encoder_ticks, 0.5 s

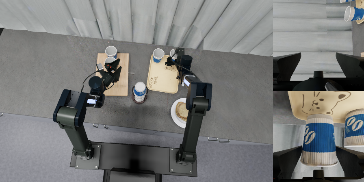R joints 0 143 90 22 -8 -4, 631 -236 101, 85 12 -51, -13 99 1, 71. L joints -8 112 39 76 24 -90, 463 116 255, 86 -51 -1, -1 -1 -100, 82. Camera 56 6 1002, 33 1 -94, 6 -100 1
2045,3677,3067,2300,1955,2004,71,1952,3324,2489,2907,2318,1024,82

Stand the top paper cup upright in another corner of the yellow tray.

2036,3743,3095,2344,1951,1994,70,1952,3323,2488,2909,2320,1024,84
